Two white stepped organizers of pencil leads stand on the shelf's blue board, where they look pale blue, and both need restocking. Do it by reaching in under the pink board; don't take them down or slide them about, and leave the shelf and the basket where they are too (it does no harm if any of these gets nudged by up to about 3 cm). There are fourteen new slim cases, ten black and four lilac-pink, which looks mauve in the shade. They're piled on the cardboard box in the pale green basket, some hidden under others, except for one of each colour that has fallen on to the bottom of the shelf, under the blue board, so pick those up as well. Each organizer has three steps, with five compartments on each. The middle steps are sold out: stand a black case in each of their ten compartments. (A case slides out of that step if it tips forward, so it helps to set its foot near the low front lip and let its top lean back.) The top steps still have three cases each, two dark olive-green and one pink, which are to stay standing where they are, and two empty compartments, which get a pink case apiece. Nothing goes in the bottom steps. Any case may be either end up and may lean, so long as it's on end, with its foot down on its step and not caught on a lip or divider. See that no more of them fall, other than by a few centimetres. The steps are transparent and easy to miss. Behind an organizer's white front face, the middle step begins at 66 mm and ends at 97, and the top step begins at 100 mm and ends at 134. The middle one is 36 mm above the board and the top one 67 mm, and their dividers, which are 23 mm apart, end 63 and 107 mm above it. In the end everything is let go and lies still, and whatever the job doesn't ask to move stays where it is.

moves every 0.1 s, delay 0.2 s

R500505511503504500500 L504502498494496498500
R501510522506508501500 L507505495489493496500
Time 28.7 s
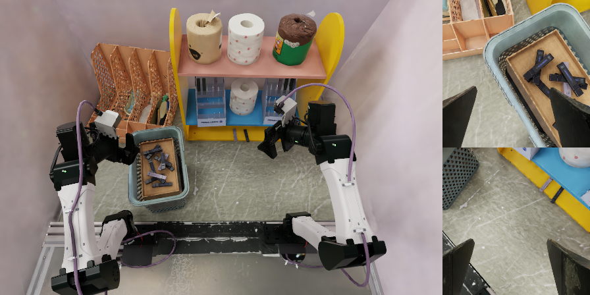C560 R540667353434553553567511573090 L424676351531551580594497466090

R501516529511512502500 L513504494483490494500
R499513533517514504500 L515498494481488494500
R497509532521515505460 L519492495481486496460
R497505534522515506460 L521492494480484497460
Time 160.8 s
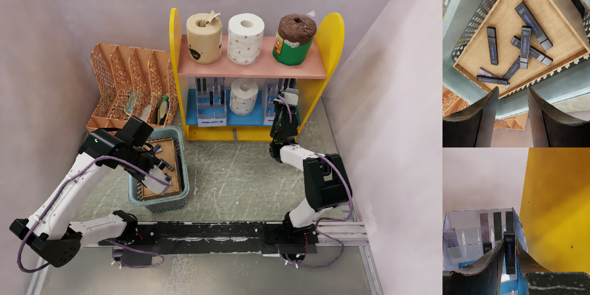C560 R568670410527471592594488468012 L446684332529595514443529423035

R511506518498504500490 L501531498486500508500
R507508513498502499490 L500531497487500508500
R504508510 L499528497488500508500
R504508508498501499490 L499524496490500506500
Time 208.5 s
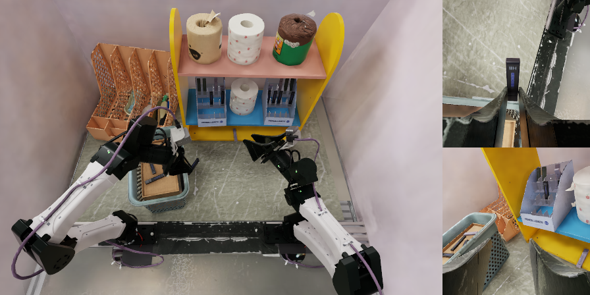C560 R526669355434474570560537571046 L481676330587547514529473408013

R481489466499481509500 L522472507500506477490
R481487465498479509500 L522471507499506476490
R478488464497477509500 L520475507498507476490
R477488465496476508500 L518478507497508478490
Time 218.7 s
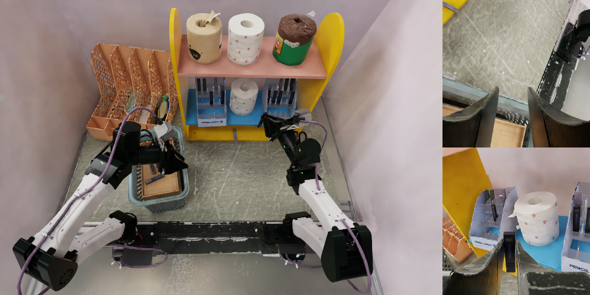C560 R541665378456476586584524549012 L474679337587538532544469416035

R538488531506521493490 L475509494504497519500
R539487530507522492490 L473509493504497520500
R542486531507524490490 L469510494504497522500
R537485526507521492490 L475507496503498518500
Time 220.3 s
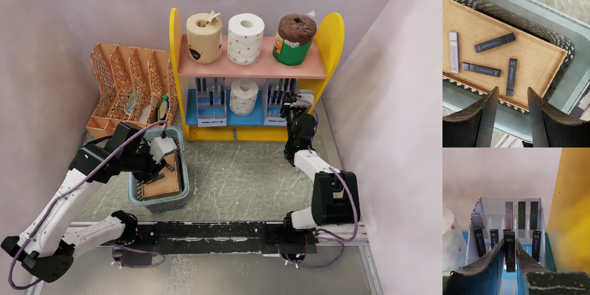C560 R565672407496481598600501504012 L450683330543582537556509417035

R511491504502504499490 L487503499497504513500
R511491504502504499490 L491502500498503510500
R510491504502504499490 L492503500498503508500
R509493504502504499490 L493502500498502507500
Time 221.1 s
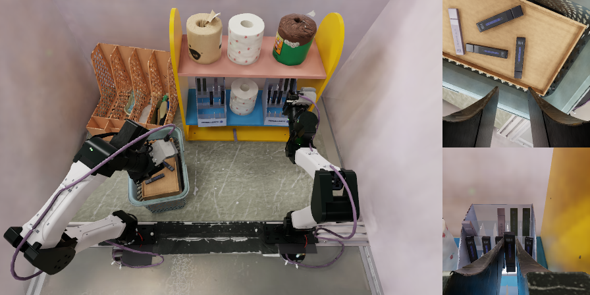C560 R568670409499479598600500501012 L444685329527591532551515415035

hold
hold
hold
hold
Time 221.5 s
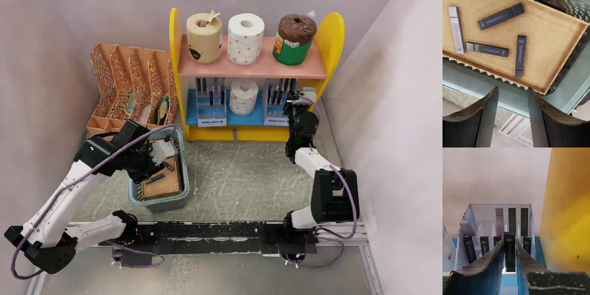C560 R569670409500479598600500500012 L443685329526591532550515415035

hold
hold
hold
R499499508 L500509499496499502500
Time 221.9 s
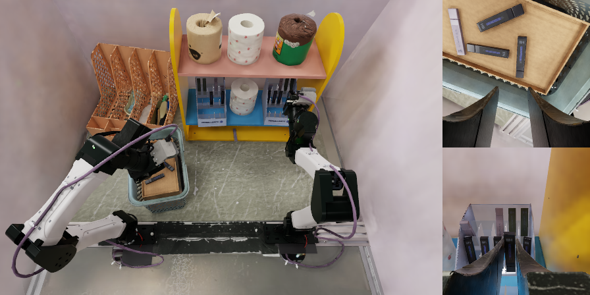C560 R569670409500479598600500500012 L444685329526591531549516414035

R498498515 L499518498492499504500
R499500518 L499528498488499507500
R500503515499500500490 L498533496485499509500
R500504510 L497533495486499509500
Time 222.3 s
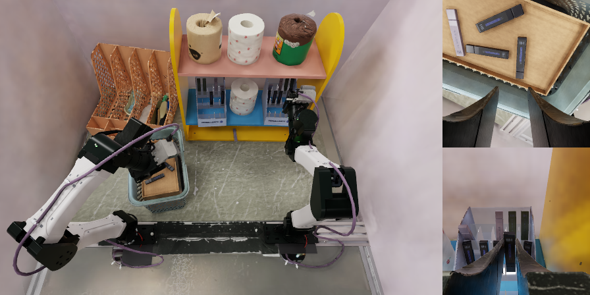C560 R569670412500479598600500500012 L444686330524593529549514414035

R501502506 L497529495487499508500
R501501505499500500490 L496524495489499507500
R502501503 L496521495490499506500
R502501503 L496520494491499506500
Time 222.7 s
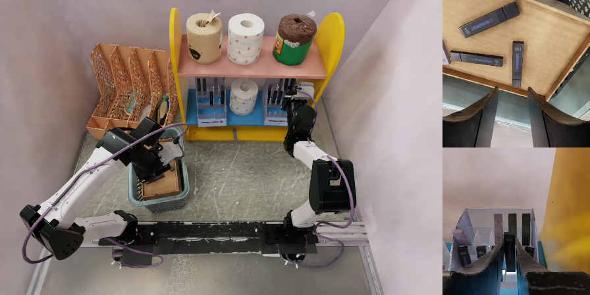C560 R568671416500480598600500500012 L444694330517597517548507413035

R501503502 L496516494493499504500
R500504501 L496516493493499504500
R500503501 L496516494493499504500
L496517494493499505500
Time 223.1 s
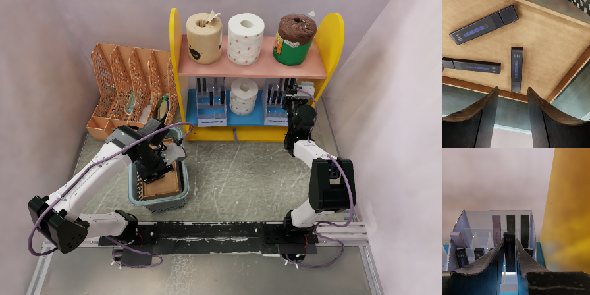C560 R569671416501480598600500499012 L444697330513598512548504412035

L497515495493499504500
L498512496494499503500
L498510496496499502500
L497508496496499502500
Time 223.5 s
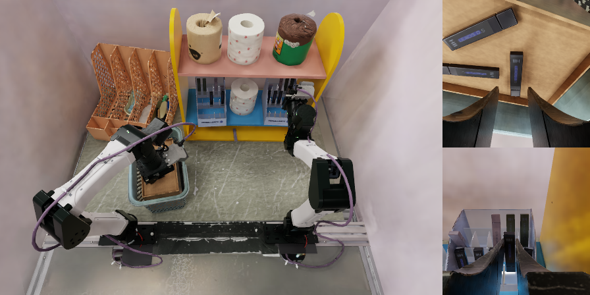C560 R569671417501480598600500499012 L444699330510599508548502412035

L497507496497499502500
L497507496497499502500
L497506496497499501500
L497506496
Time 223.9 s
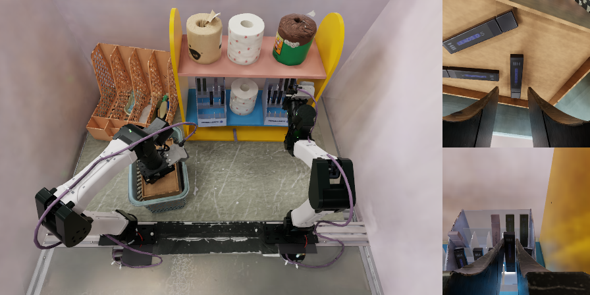C560 R569671417501480598600500499012 L444700330510599506548501412035

L498505496
L498503498
hold
hold
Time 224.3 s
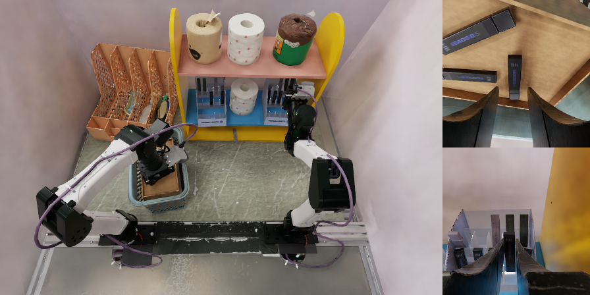C560 R569671417501480598600500499012 L444701329508600504548500412035

hold
R499506500498500500490 L500500500500500500472
R499510501 L500500500500500500472
R499516501497500500490 L500500500500500500481
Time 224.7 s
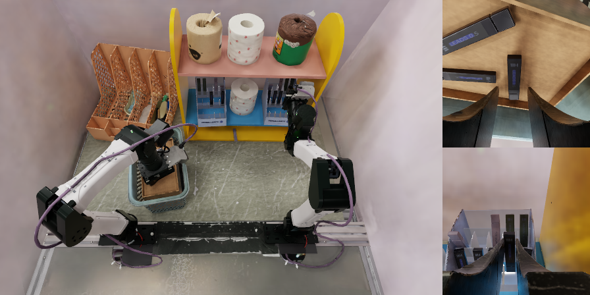C560 R569671417501480598600500499012 L444701329508600504548500412031

R499521501497500500490 L500500500500500500495
R499524499497500500490 L500494500504500498495
R499526497497500500490 L500487499507500495495
R500522496 L500480499510500493490
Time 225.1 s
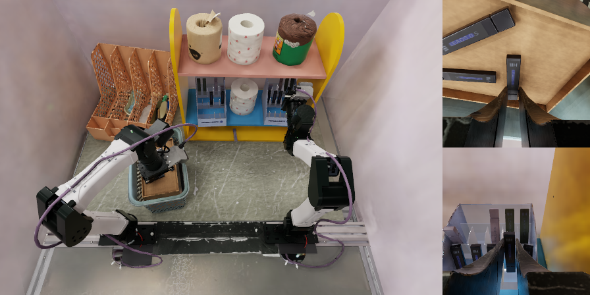C560 R569674417501483598600500499012 L444701329508600504548500412012

R500515496 L500476500513500492490
R500508496 L501476500512500492490
R499505495 L501479502510500493490
R500506495 L502482503509500495490
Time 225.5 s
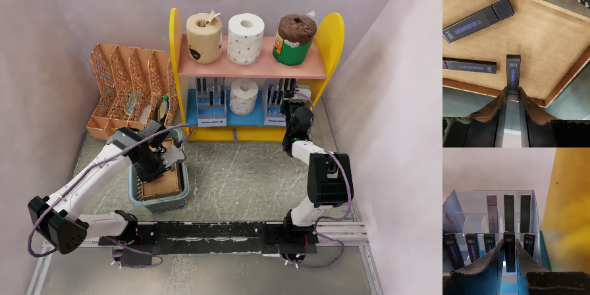C560 R569680418501486599600500499012 L443698328513599511548504412012

R500507495 L503482504508500495490
R500507495 L503480504509500494490
R499506496 L503478504510500494490
R499502498 L503477504510500493490
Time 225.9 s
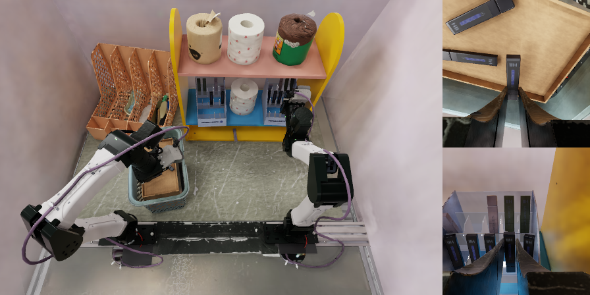C560 R569680418501485599600500499012 L443696328515598516548506412012

L503480504509500494490
L503484504507500496490
L503487504505500497490
L503487504505500497490
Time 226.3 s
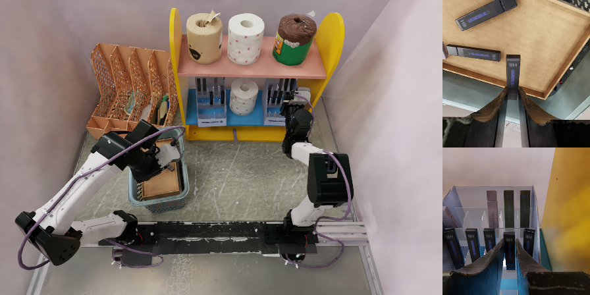C560 R569681417501485599600500499012 L443693328518596520548509413012

L503487504505500497490
L503488504505500497490
L503490503504500497490
L501494501503500498490
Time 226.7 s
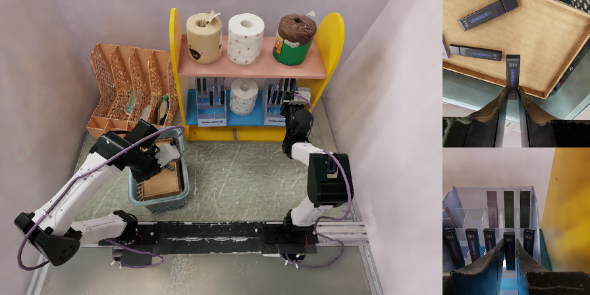C560 R569681417501485599600500499012 L443692328519596521548510413012

L501497500
hold
hold
hold
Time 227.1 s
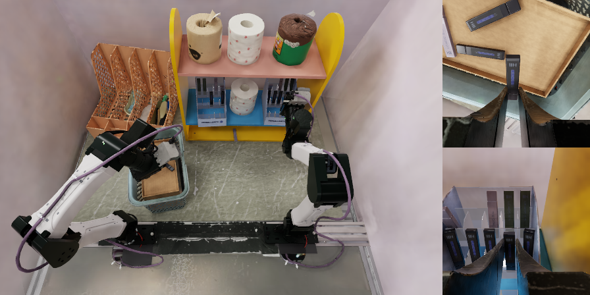C560 R569681417501485599600500499012 L443690329521595525549512413012

hold
R500501500499500500514 L505495502502499495490
R500501500499500500507 L510490502504498490490
R500497500500500500506 L517483503506497482490
R500494499 L524479504507496476490
R500488490502500500500 L528478505507496473490
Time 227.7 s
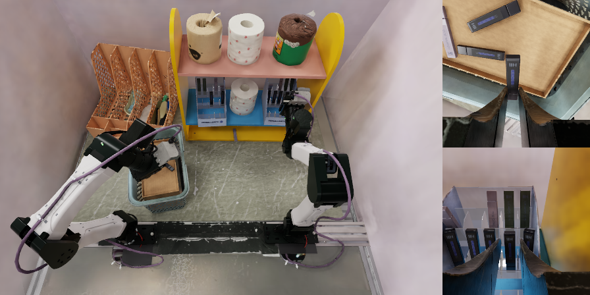C560 R569681417501485599600500499021 L444689329524593527549512414013

R500482481504500500500 L532479506506497471490
R498477467505499501500 L534482506504498471490
R497472458507497501500 L535485506502500472490
R496475465506497501500 L530492505500501478490
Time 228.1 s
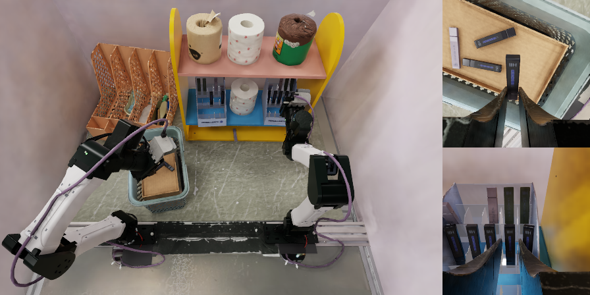C560 R569681414501485599600500499019 L450682330543583536555507417013

R489482466504493504500 L530494505498503479490
R482491466502488507500 L532493505498503479490
R479499466500486508500 L530493505498504480490
R472497465499482511500 L535490505498506477490
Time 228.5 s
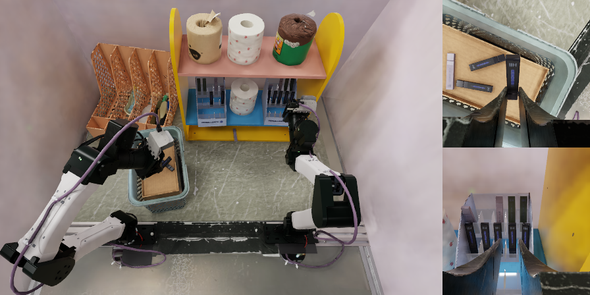C560 R569674403499478598600501502019 L457677331559571538556498417013

R467495467498479513500 L540486506498507475490
R473498476497482510500 L533490505498506479490
R470500475496481510527 L534487505498507478490
R467502473495480510527 L536486505498508477490
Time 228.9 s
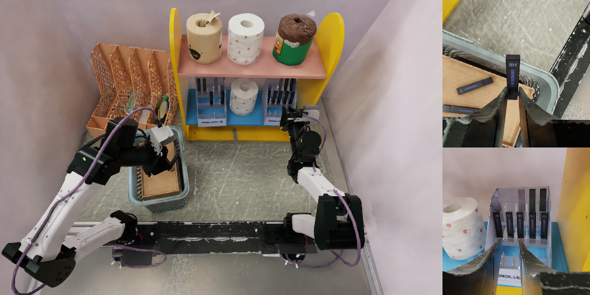C560 R562672392486477596598509516019 L465674332573559536552487416013

R471505475495483509520 L532489504498508480490
R467501471496482509500 L531490503497509480490
R465500470496481509500 L530490503497509480490
R467502471496483508500 L528494503496509482490
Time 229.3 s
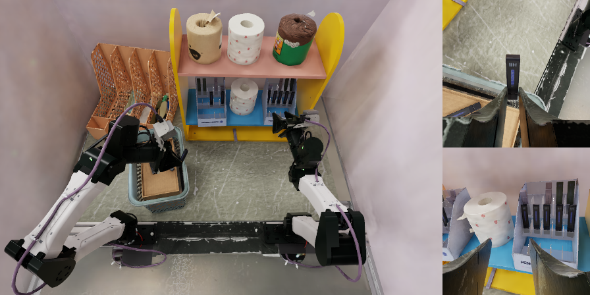C560 R555671385473477593593518531046 L473671334584545532545477414013

R467500469496482508500 L526496503496509483490
R466500467496482508500 L525495502496510483490
R468501469496482507500 L523496501496509484490
R467501466496482507500 L522497500496510485490
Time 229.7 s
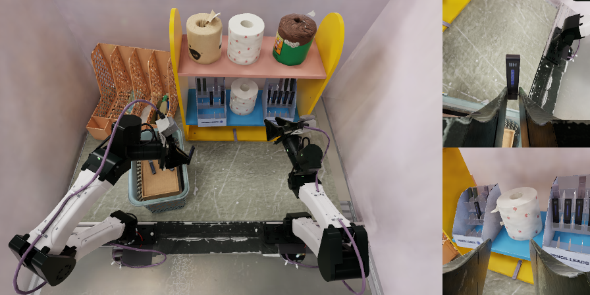C560 R546670376460475588586524546046 L479669335591532526536468412013

R467501465496481507500 L520497500496510486490
R469502467496482507500 L518498499496510487490
R469501466496481507500 L517500499496510488490
R469501465496481507500 L517501498496511488490
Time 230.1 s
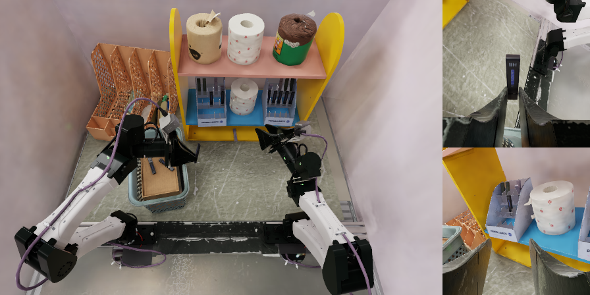C560 R537669366447472580574529560046 L484667336596520519526461412013

R472501468496482506500 L515501497496510489490
R473499466495481507500 L514502497496511489490
R473499465494480507500 L514501496496512490490
R477500470494482506500 L511501496497511491490
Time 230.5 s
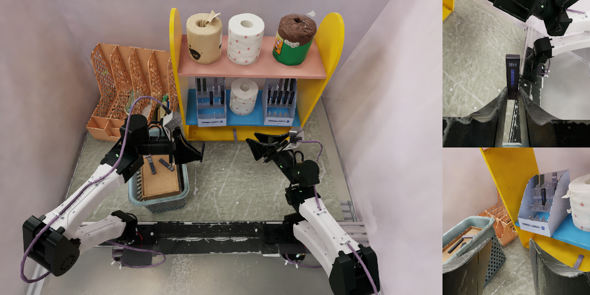C560 R528668355435469569560534572046 L489667337599510512515455412013

R476499468494481505500 L511503496497512492490
R478499470493481505500 L510504494497512492490
R480499473494483505500 L509504495497511494490
R483499476493484504500 L509506495497511495490
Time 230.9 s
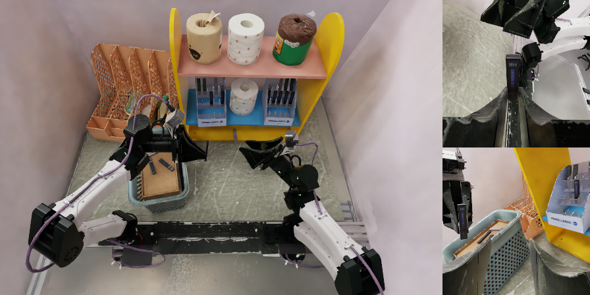C560 R522667347426467559547539579046 L491666338600503505505451413013

R485498479494485504500 L508506495497510496490
R486496481495486503500 L508507496498510496490
R487495483496488503500 L507508496498508497490
R489494489497491502500 L507508497498507498490
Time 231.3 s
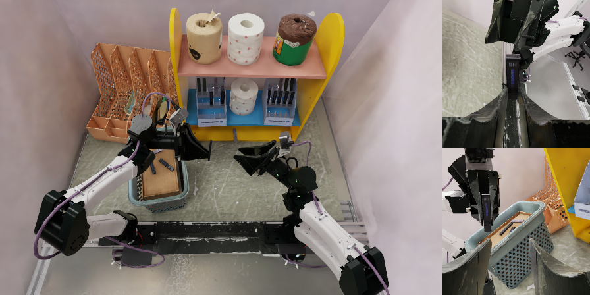C560 R516667339418468548531546583046 L495665338600496495494449414013

R489493496498494501500 L507508497498505499490
R490492500499496501500 L507509498498505500490
R490488502500497501500 L507509500498504500490
R491483502501497501500 L507508501498504500490
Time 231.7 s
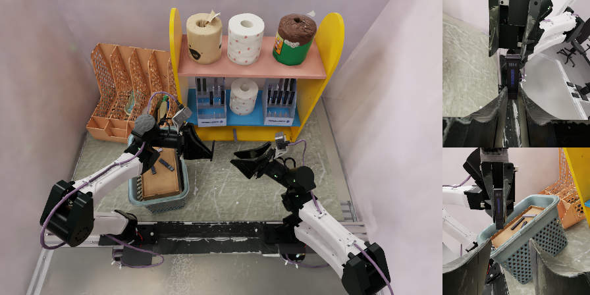C560 R513668337415470542524550584046 L496666338599494489488448415013

R493480501502498502500 L506506501499503500490
R496482500503499502500 L505503500
R497486499502499502500 L503501499
R499488500 L503500499
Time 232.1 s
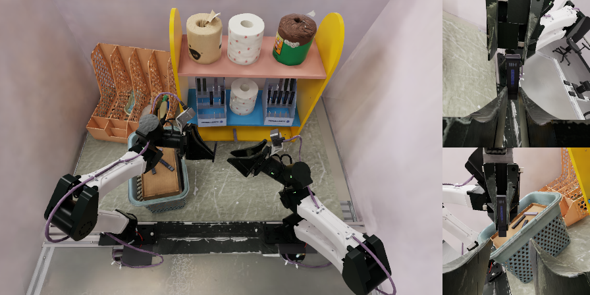C560 R511668338413472541523551583046 L498668338599494487486446417013

R499487499 L502501500
R499487499502500502500 L502501500
R499488499 L502501500
R499492500
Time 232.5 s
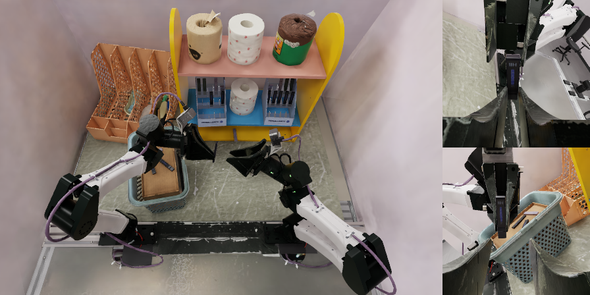C560 R510667338413472541522551583046 L498668338599494486485446417013

R500497501
hold
R501501502
R501501502
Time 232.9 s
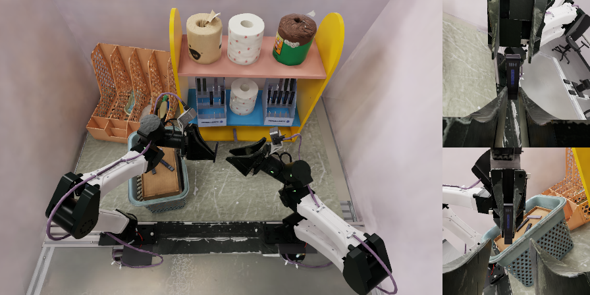C560 R510665337413470539521550584046 L499668338599494485484447417013

hold
hold
hold
hold
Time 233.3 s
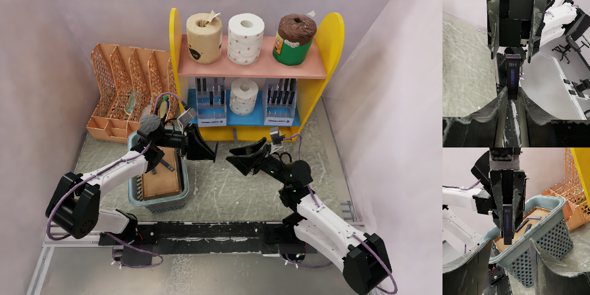C560 R510665338413470540521550584046 L499668338599494485484447417013

hold
R492497503499498499500
R486494504498496499500
R485493504499496499500
R485495505498496499500
R487497505499496499500
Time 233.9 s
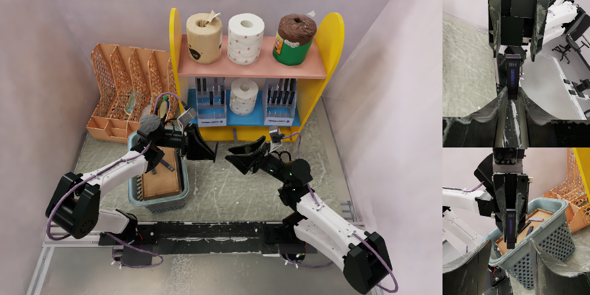C560 R508663338413469538519550584046 L499668338599494485484447417013

R488492503500496500500
R489491502501497500500
R490493500501497500500
R491493500501497500500
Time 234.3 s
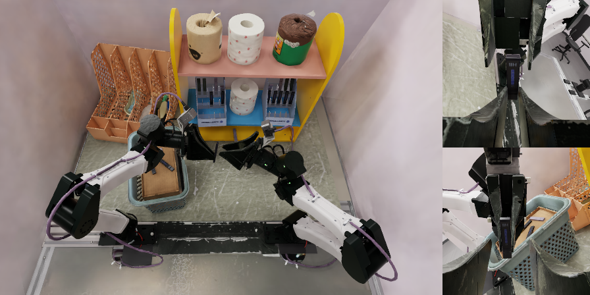C560 R504663340411473537518553583046 L499668338599494485484447417013

R491495502
R492497502500498499500
R492497502
R495497501
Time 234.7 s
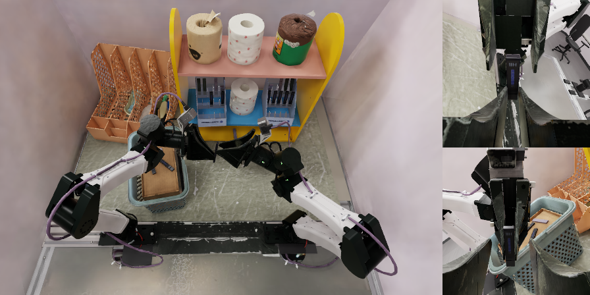C560 R501661341410473535516553583046 L499668338599494485484447417013

R496499501
R498501500
R498501500
R498501500
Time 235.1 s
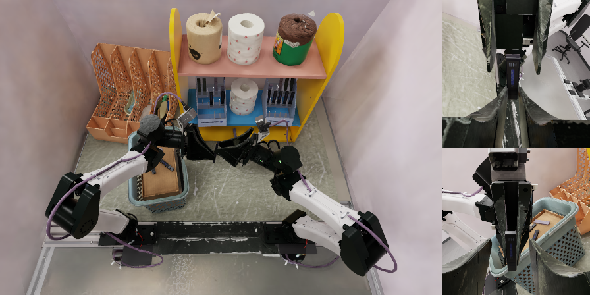C560 R500660341410473534516553583046 L499668338599494485484447417013

R498501500
hold
hold
hold
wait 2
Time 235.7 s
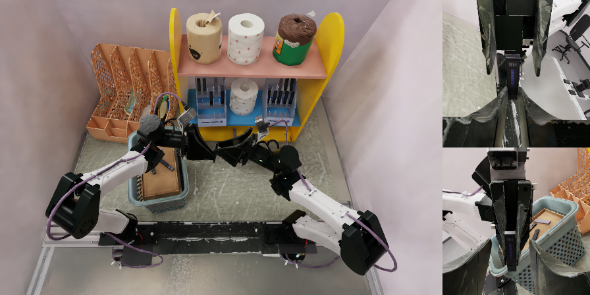C560 R500661341410473534515554583046 L499668338599494485484447417013

R500500500501499500460
R500500500501499500460
R500500500501499500473
R500499499501499500495
R501499499501499500495
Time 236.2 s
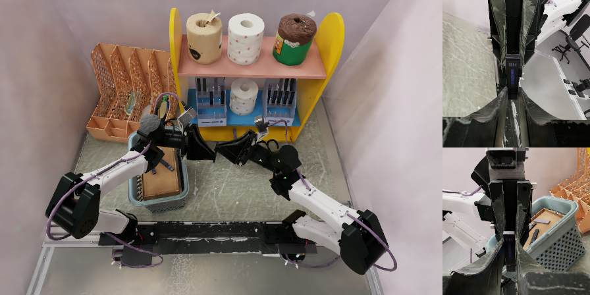C560 R500661341410474534516554583012 L499668338599494485484447417013

R500499499501499500495
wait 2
L500500500500500500519
L500500500500500500519
L500500500500500500517
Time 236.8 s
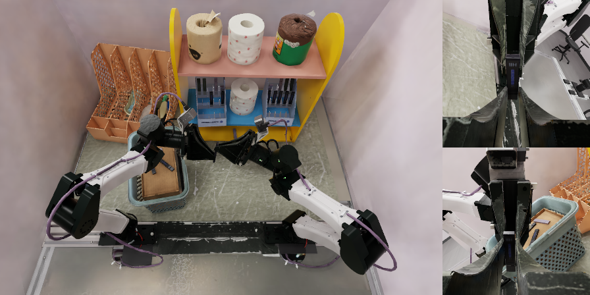C560 R500661341410474534516554583012 L499668338599494485484447417013

R501498500
R510501498502504501490 L490502502501496500500
R519504496503507502490 L479505505501492501500
R524507502505513501490 L471509506506488502500
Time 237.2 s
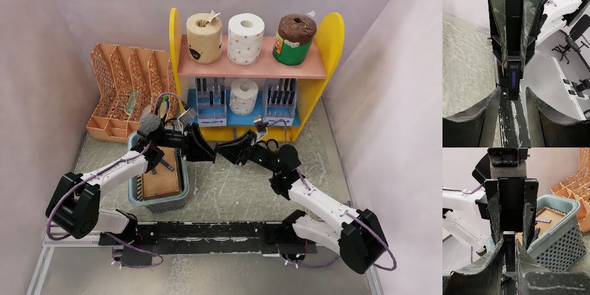C560 R499661341409474532515553583012 L499668338599494485484447417030

R525512510505519499490 L465513505511485504500
R516513526505524496490 L472516502516487506500
R510517538503528493490 L479519502518489509500
R505520549500530489490 L485523502518491512500
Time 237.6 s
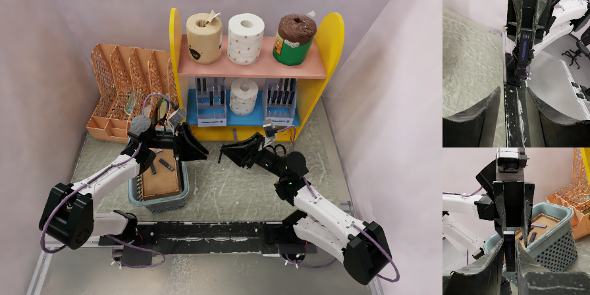C560 R505658339413468537520546587012 L491668340600496495493451413030

R502519555499531487490 L486525503517492513500
R502511559500531487490 L486520504518494514500
R503507559501531488490 L485513504519495513500
R505507547500525490490 L487509503517497511500
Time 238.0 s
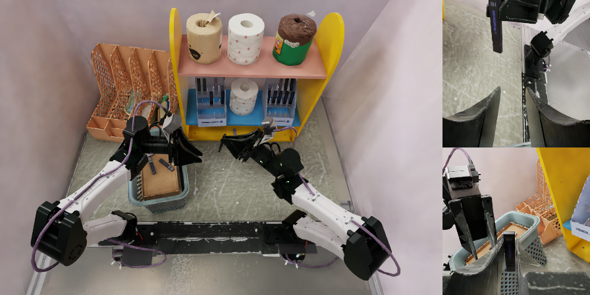C560 R505661351421473555543540581012 L487673339600505502504465407030

R504507546500524491490 L486510501516498512505
R503506546501523491490 L486511501516499513505
R502505540501520492490 L487508501514499511500
R502505541501522492490 L484508500515500513500
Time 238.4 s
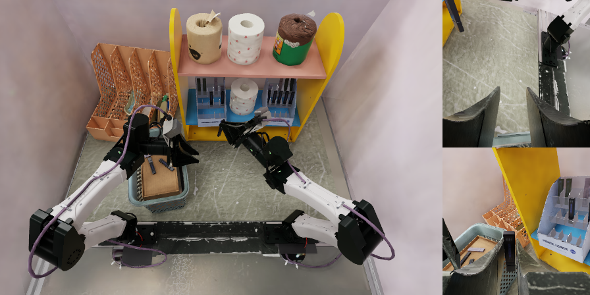C560 R503661365433478571563533570012 L485675340598516507510479403033

R503501542503524493490 L482509500516500515500
R503498534503520495490 L484506500514501513500
R505499535504522494490 L481508501515502516500
R508498535504525493490 L478511501515502518500
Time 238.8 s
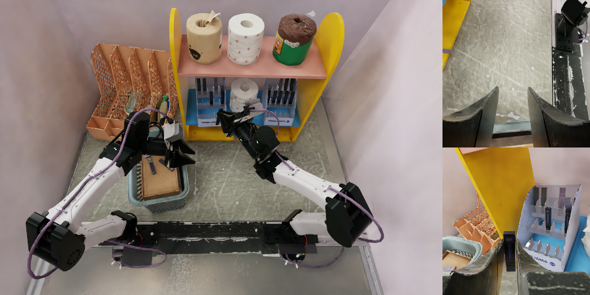C560 R501662378445481581577525558012 L482677341596527510513492401035

R507494537505528492490 L475512503516503522500
R507497537505530491490 L473514504516504524500
R509503534504531491490 L472516504515505526500
R510505533503531491490 L472516502515506526500
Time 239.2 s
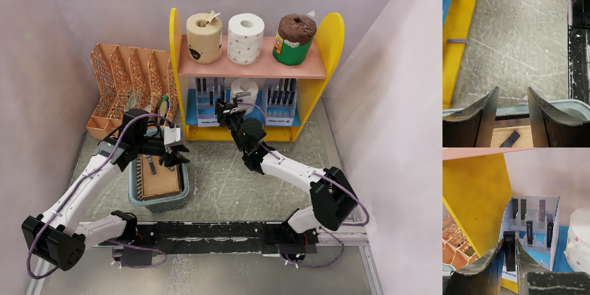C560 R499662389460481590589517543012 L477677342590541514511508401035

R506512532500524492490 L472515501514508526500
R504517531499518494490 L472513501514509526500
R504518525498511496490 L474512500513511526500
R504518521497508497490 L476511499512513526500
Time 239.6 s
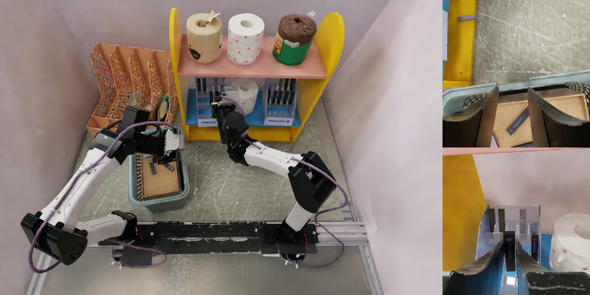C560 R498665400480481596598507521012 L470680344579559518504524403035

R506511513498505498490 L477510498510514526500
R508504508499505500490 L478508498509515526500
R508503504499504500490 L479508498508516525500
R506502502499503500490 L479508497507517525500
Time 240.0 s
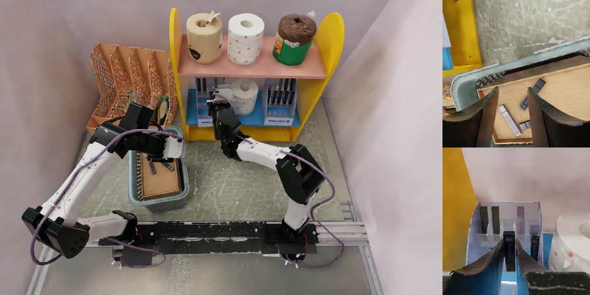C560 R496669405485484597599503516012 L464682345564575518487534407035

R506503502499503500490 L479507498506518524500
R506503502499503500490 L480506498505518523500
R505503502 L483505497504514518500
R504502502 L485505496503513516500
